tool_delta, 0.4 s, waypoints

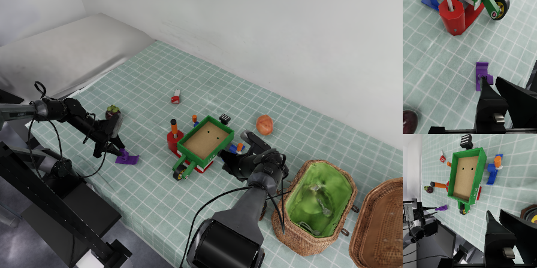R 79 681 408, -33 82 47, 78 51 -35, 22. L -289 758 529, 51 86 -6, -12 0 -99, 25. Camera 826, 0 79 62, 100 1 0

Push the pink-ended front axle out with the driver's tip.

R453469553509496603497 L522491464504481560501
